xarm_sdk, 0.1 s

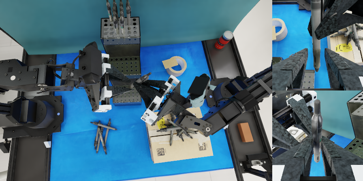R -8 -5 387, 67 74 3, 70 -61 -36, 8. L -4 28 370, -1 -87 -49, -100 2 0, 22. Camera -146 18 779, 29 -3 -96, -11 -99 0
right.set_servo_cartesian([-8.4, -4.6, 387.3, -84.5, -69.0, -47.0])
right.set_gripper_position(128)
left.set_servo_cartesian([-4.4, 28.1, 369.8, -179.4, -60.4, -91.5])
left.set_gripper_position(331)

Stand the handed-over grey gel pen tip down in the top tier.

right.set_servo_cartesian([-4.2, -4.6, 387.4, -85.8, -69.4, -46.5])
right.set_gripper_position(0)
left.set_servo_cartesian([-7.4, 49.7, 372.2, -186.2, -58.7, -84.1])
left.set_gripper_position(351)
